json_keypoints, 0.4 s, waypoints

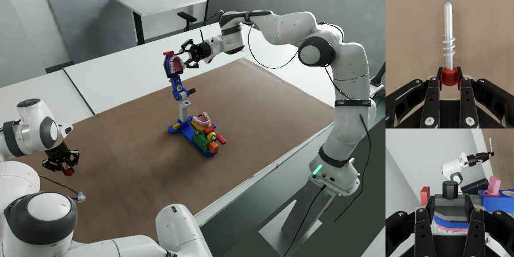R 668 -21 325, 0 100 -1, -39 -1 -92, 45. L 588 595 53, -8 1 -100, -19 -98 0, 26. Camera -175 522 868, 57 -42 -70, -59 -81 0
{"right": {"points": [668.4, -141.1, 327.0, 681.0, -20.7, 355.4, 655.4, -21.6, 295.3]}, "left": {"points": [597.7, 593.1, 172.2, 583.8, 571.8, 52.7, 592.5, 617.3, 52.5]}}

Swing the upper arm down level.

{"right": {"points": [672.0, -133.2, 322.3, 684.7, -12.8, 351.0, 656.1, -13.7, 291.5]}, "left": {"points": [597.7, 593.1, 172.2, 586.3, 584.6, 52.6, 590.1, 604.5, 52.6]}}
